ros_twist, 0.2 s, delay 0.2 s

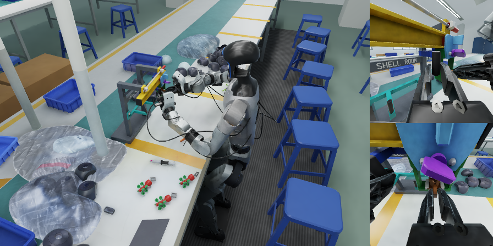R 367 -78 204, 95 -2 -32, -1 -100 1, 8. L 376 -5 232, 65 -69 33, -72 -69 -1, 14. Camera -34 966 893, 22 -75 -63, -96 -28 0

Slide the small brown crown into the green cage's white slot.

right_twist: {linear: {x: 0.001, y: -0.004, z: -0.004}, angular: {x: 0.00, y: 0.00, z: 0.00}}
right_gripper: {position: 0.022}
left_twist: {linear: {x: -0.003, y: -0.005, z: -0.002}, angular: {x: -0.01, y: 0.01, z: -0.02}}
left_gripper: {position: 0.030}
